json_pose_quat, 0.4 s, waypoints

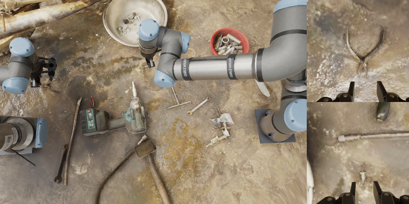R 338 -19 89, 10 1 -99, -97 -23 -10, 30. L 256 501 84, 0 23 -97, -100 -2 0, 36. Camera -199 -13 1150, 29 -2 -96, -4 -100 1
{"right": {"position": [0.338, -0.019, 0.089], "rotation": [0.038, -0.784, 0.619, -0.036], "gripper": 0.030}, "left": {"position": [0.256, 0.501, 0.084], "rotation": [0.083, -0.710, 0.694, 0.084], "gripper": 0.036}}

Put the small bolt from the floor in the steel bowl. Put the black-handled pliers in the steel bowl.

{"right": {"position": [0.344, -0.014, 0.044], "rotation": [-0.003, -0.797, 0.604, 0.000], "gripper": 0.029}, "left": {"position": [0.258, 0.499, 0.048], "rotation": [0.041, -0.719, 0.693, 0.043]}}
